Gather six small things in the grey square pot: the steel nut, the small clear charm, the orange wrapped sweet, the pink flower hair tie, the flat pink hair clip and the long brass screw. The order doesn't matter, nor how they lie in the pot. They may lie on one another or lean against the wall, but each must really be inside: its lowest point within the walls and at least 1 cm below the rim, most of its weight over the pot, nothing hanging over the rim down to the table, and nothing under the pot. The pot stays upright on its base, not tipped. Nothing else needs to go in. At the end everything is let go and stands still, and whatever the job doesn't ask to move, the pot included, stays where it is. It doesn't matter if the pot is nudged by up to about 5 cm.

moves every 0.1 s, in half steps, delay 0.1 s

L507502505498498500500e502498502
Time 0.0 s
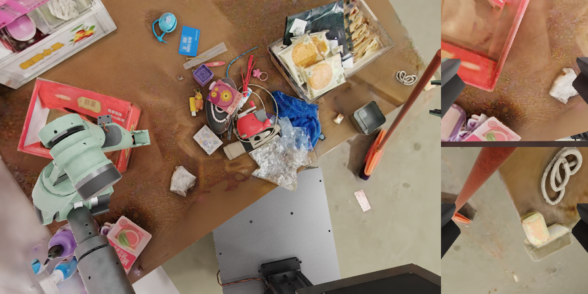C584 R684722295496596527485473595077e743686245 L458690257500600498599500517077e429666226

R504500503 L521504518496490497500e508494512
R504500503 L545510534495480495500e518490523
L567516550491472494500e527484533
L583522561489464494500e535478543
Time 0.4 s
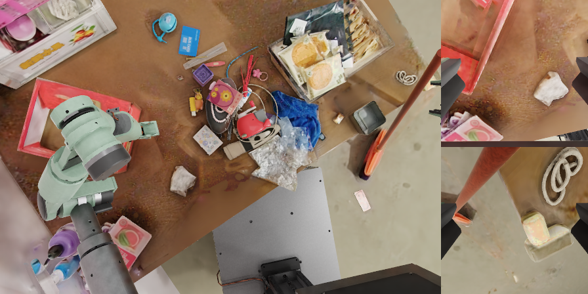C584 R684722295496596527485473595076e743686245 L468693263505600492595498531077e433665230

L595528571487456496500e543474548
L600536580486448498500e550468551
L597540586487442502500e554464552
L592544591488438508500e560458553
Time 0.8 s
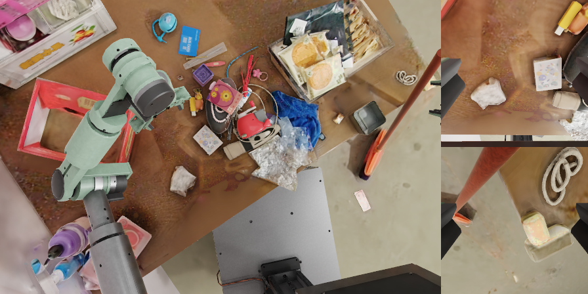C584 R684722295496596527485473595076e743686245 L489702279512598484575502566077e443659240

L581546597494436511500e562454551
L564546600500434514500e561454545
L545542603501434516500e562454541
L527536602506438515500e559454536
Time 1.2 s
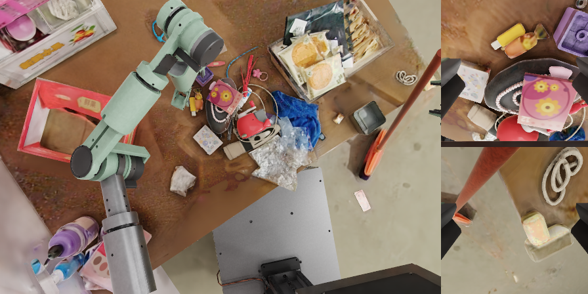C584 R684722295496596527485473595076e743686245 L504713300510598486533511594077e456650249

L511526599511444516500e552458529
L499518591513450516500e547460524
L493506578514458513500e537466519
L488500561511470508500e526476513
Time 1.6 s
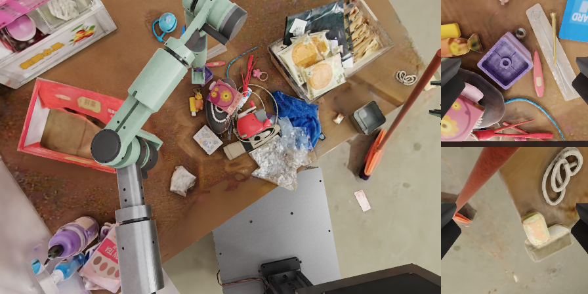C584 R684722295496596527485473595076e743686245 L506719319503600496494504600077e466643255

L490496535507482505500e515484507
L493494515504494503500e504492503
L495494505
L495494503
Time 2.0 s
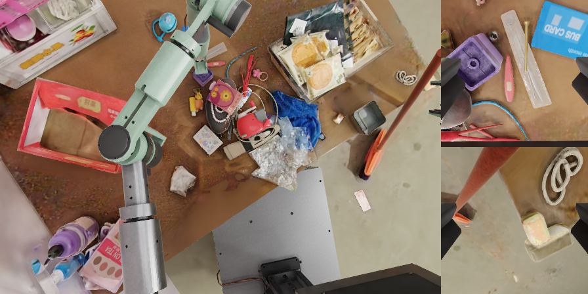C584 R684722295496596527485473595076e743686245 L505719323501600499487501599077e469641256

L493496503
L495496503
L495494503
L497496504
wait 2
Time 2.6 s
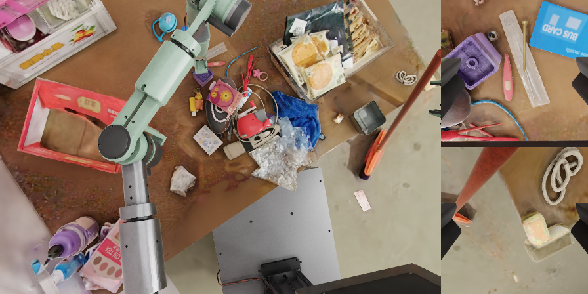C584 R684722295496596527485473595076e743686245 L505718323501600499487501599077e469641256

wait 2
L497504504500500500460
L495508507500498500460
L495506505500498500460
L497504506500500500471
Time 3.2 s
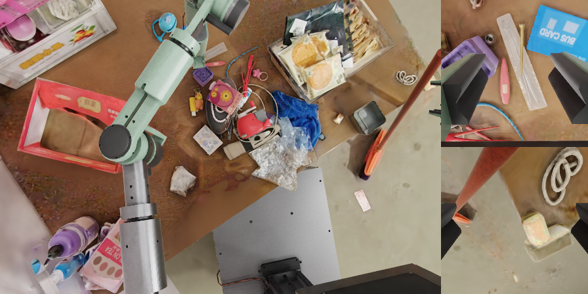C584 R684722295496596527485473595076e743686245 L504719324501600499485501599029e470641256

L497506508500502502490
L499506506
L499506504
L500506502
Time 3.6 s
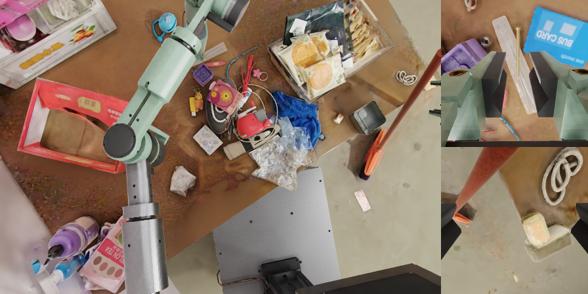C584 R684722295496596527485473595076e743686245 L503720326500600499486501599018e472641256

L500506500
L500506500
L500506500
L500506500
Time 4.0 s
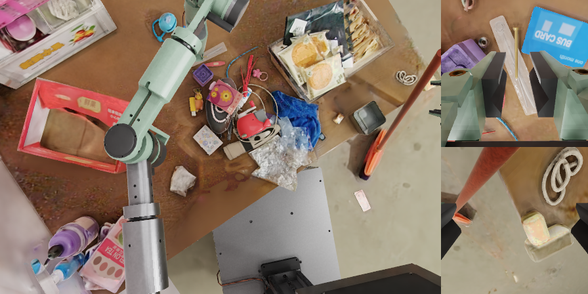C584 R684722295496596527485473595076e743686245 L503721326500600499486501599018e472641256

L500506500
L500504500
L500504500
L500506500
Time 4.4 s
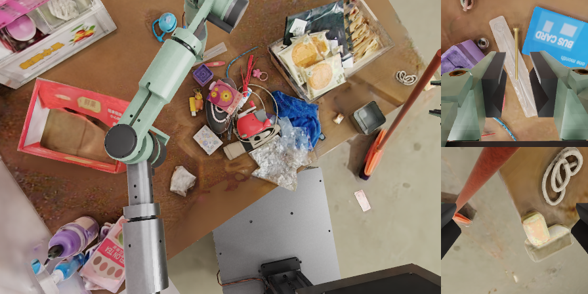C584 R684722295496596527485473595076e743686245 L503722326500600499486501599018e472641256

L502506500
L500504500
L500504500
L500506500
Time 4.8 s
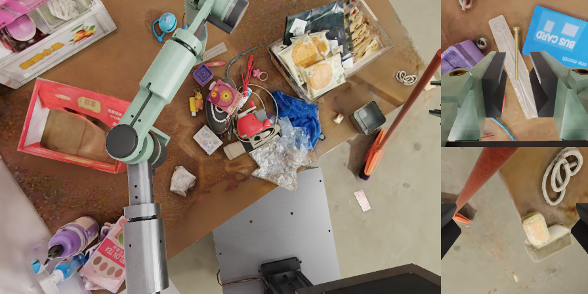C584 R684722295496596527485473595076e743686245 L503723326500600499486501599018e472642256

L500504500
L500504500
hold
hold
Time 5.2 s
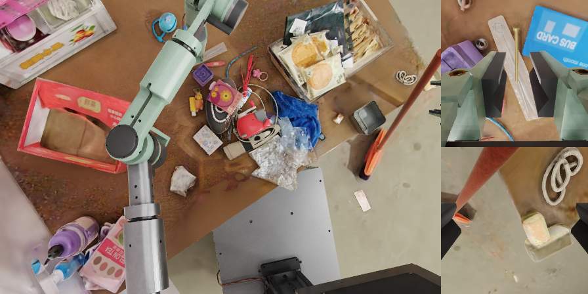C584 R684722295496596527485473595076e743686245 L503724326500600499486501599018e472642256

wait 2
L502510500
L504520503500500498500
L502524500
L500524498
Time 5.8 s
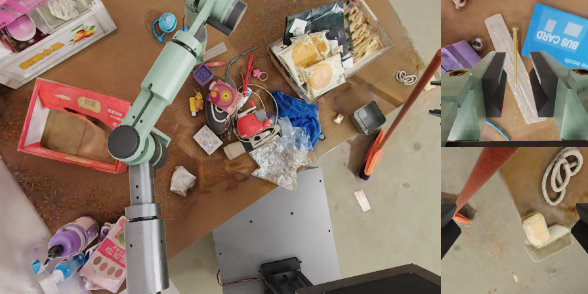C584 R684722295496596527485473595076e743686245 L504727326501600499486501599018e473644256

L500524498
L500524500
L500524500
L500524500
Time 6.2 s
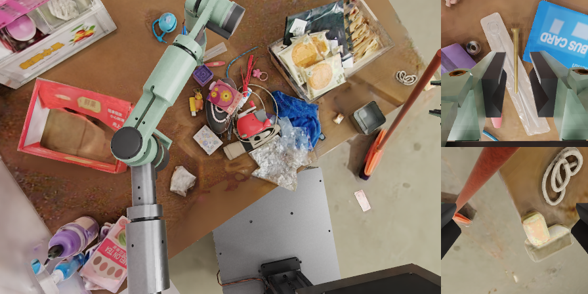C584 R684722295496596527485473595076e743686245 L504732326501600499486501599018e474646255

L500520500
L500514500
L500508500
L500506500
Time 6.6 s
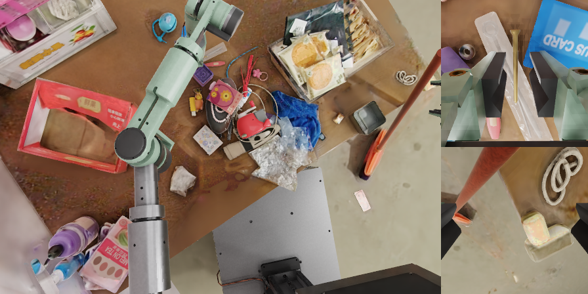C584 R684722295496596527485473595076e743686245 L504736326501600499486501599018e475647255

hold
hold
L500500498500500500482
L500500498500500500482
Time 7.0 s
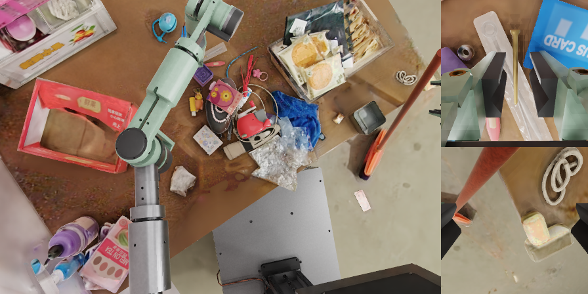C584 R684722295496596527485473595076e743686245 L504736326501600499486501599008e475648255

L500500500500500500493
hold
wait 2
L500490500
L498480500
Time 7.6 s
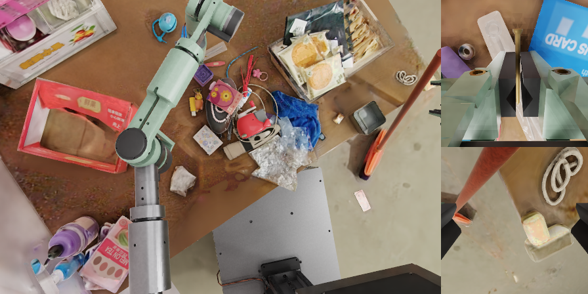C584 R684722295496596527485473595076e743686245 L504736326501600499486501599004e475647255

L498476500
L500474500
L500474500
L500474500
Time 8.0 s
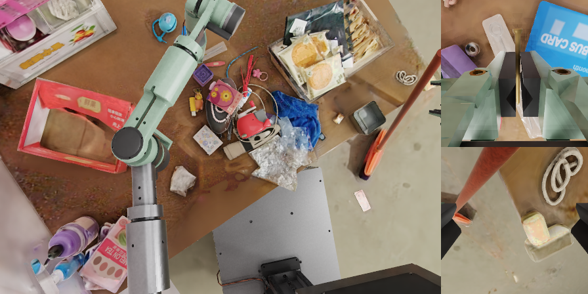C584 R684722295496596527485473595076e743686245 L503731326500600500487500599004e473645255

L500474500
L500474502
L500476500
L500476500
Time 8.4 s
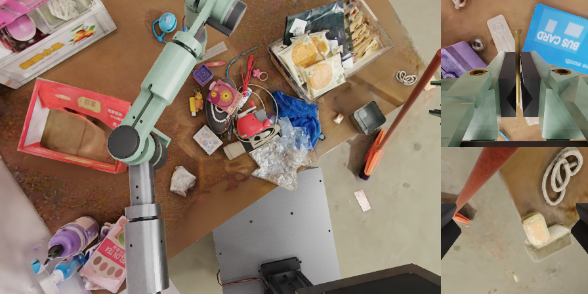C584 R684722295496596527485473595076e743686245 L503725326500600500487500599004e473643256

L500486500
L500496500
hold
hold
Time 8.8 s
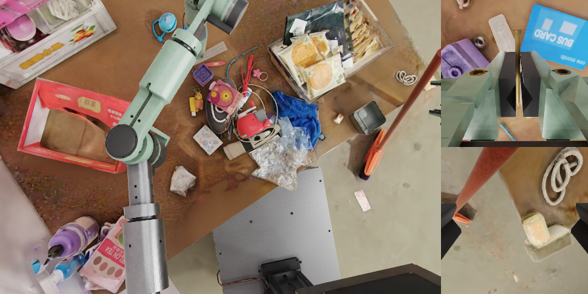C584 R684722295496596527485473595076e743686245 L504723326500600500487500599004e474641257

L515490517508510503497e506496501
L565462562530540513497e529482509
L640424607553578523497e558464514
L727386618569610534497e588448517
L803364580578630540497e601440513
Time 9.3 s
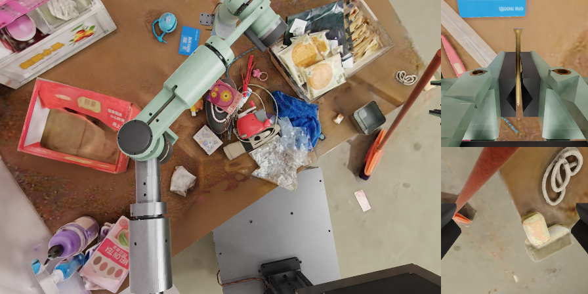C584 R684722295496596527485473595076e743686245 L531708345494593537541469586004e482636258

L692418529545578524497e558464506
L709428479542582525497e561462500
L803418422560626543497e586448496
L707452426534580524497e560466496
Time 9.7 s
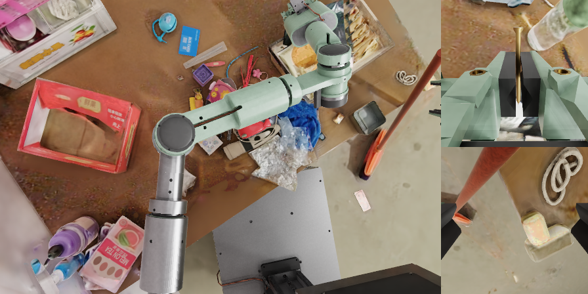C584 R684722295496596527485473595076e743686245 L591688341521570568593465508004e497627259

L658480407529564521497e548472494
L681492369535584530497e556468491
L635504385523564522497e544476491
L541502460509520508497e515490496
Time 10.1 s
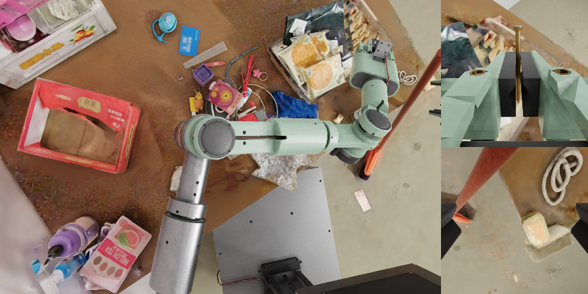C584 R684722295496596527485473595076e743686245 L622687319542562566589483458004e509620258

L507500493
hold
hold
hold
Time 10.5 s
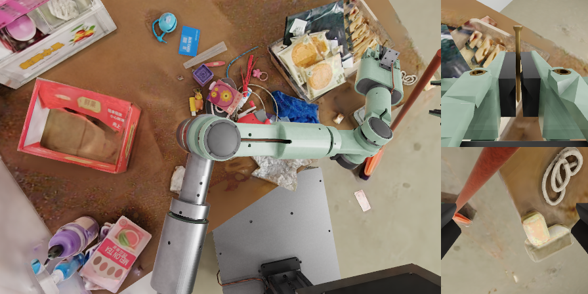C584 R684722295496596527485473595076e743686245 L622687318543562566589484457004e511620257

L525534449501518508497e507506497
L568612329502556525497e528520493
L576668233498582534497e543528487
L537606330497550520497e526518492
L511560398498528510497e515510494
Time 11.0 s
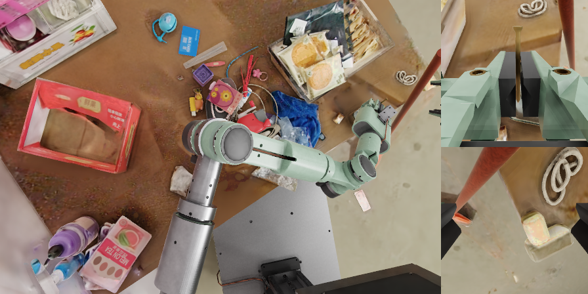C584 R684722295496596527485473595076e743686245 L634711279555571544565497424004e516623256

L503532446501516506498e509506497
L501512480500506502498
hold
hold
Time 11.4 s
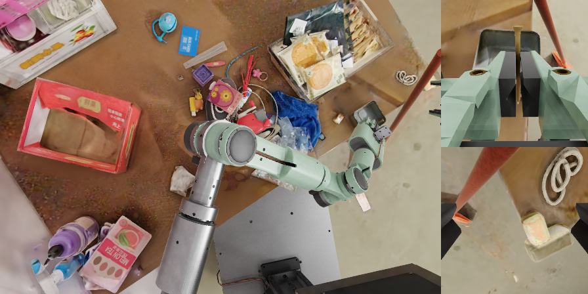C584 R684722295496596527485473595076e743686245 L634715272556572541560499420003e518625255

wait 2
L507506507
L516510513
L518512513
L516514511
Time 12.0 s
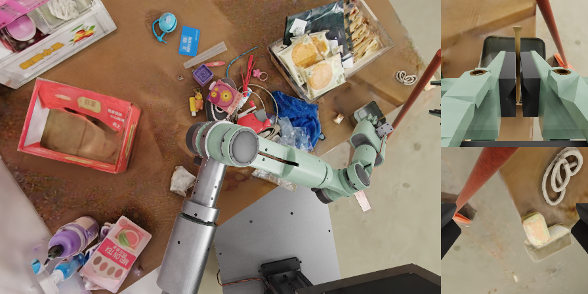C584 R684722295496596527485473595076e743686245 L637716276556571542560500420003e519625255

L516514513
L516514513
L509518506
L502524500
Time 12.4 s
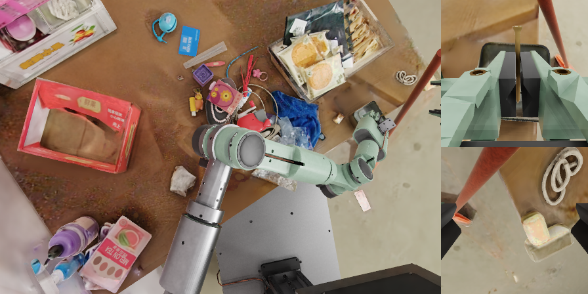C584 R684722295496596527485473595076e743686245 L640720278556572542560500420003e522628253

L500528498
L500526498
L500516498
L500514498
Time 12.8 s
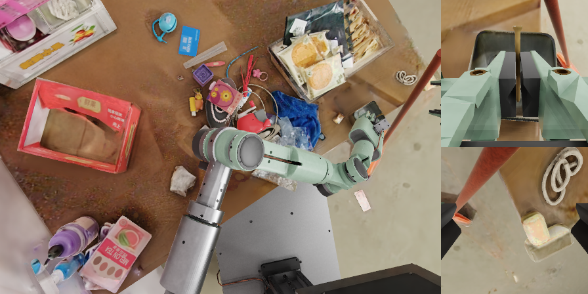C584 R684722295496596527485473595076e743686245 L639724278556572542560500420003e522632253

L500518500
L500516498
L500512498e496522497
L502512498e494524497
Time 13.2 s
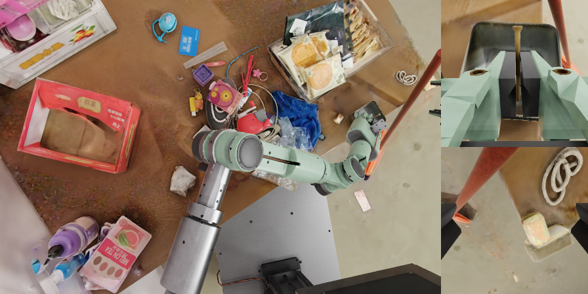C584 R684722295496596527485473595076e743686245 L640728278556572541559500420003e522634252

L500508500498500500514
L500502500498500502510
L500500500500500500509
hold
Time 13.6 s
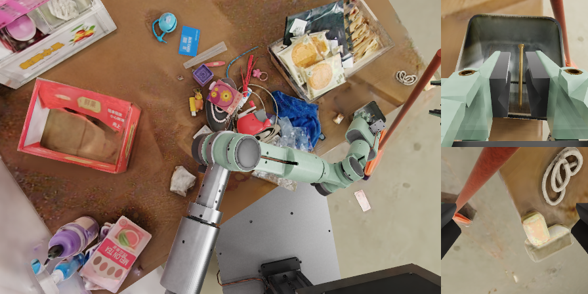C584 R684722295496596527485473595076e743686245 L640728278556572541560500420012e522636252

hold
hold
L496490497
L493480495
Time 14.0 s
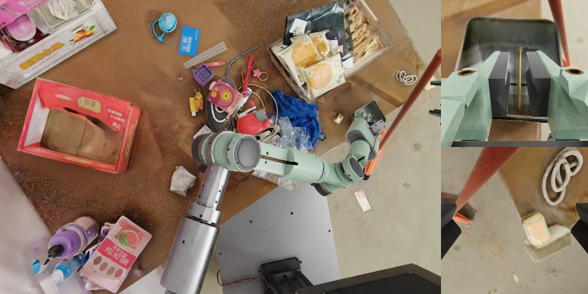C584 R684722295496596527485473595076e743686245 L640728277556572541559499419012e521636252

L491476494
L491476494
L493478495
L491478494
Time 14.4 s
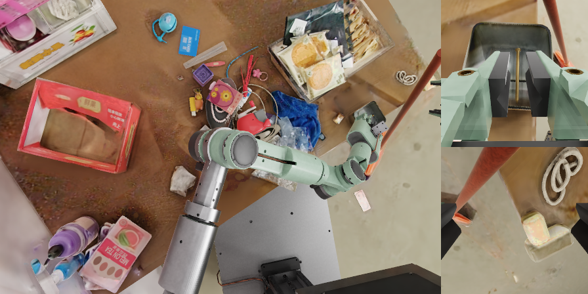C584 R684722295496596527485473595076e743686245 L638723276556572541559500419012e520633254

L494486497
L498496500
L500500500
hold
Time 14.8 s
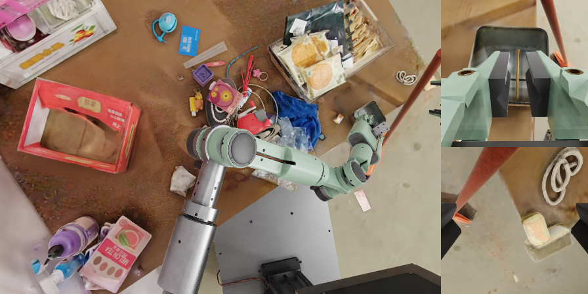C584 R684722295496596527485473595076e743686245 L637721275556572541559500419012e516629255

L479458553506492501500e482480509
L422364659520474503500e437442524
L370294717530464505500e404416528
L383326665522470502500e417430520
L446424566508486499500e464470506
